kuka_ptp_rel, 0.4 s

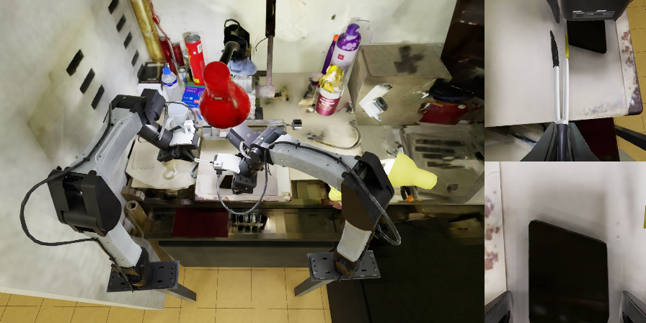R joints 46 102 82 -52 -14 -34, 247 8 124, 3 38 -92, 99 -13 -2, 72. L joints -12 100 94 -81 36 85, 300 146 201, -8 -58 -81, -99 14 -1, 9. Camera -137 -5 855, 53 -1 -85, -5 -100 -2

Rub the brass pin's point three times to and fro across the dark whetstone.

R: PTP_REL {A1 -3.78, A2 -7.27, A3 -14.80, A4 18.70, A5 -9.33, A6 0.96}
L: GRIP(0.0)
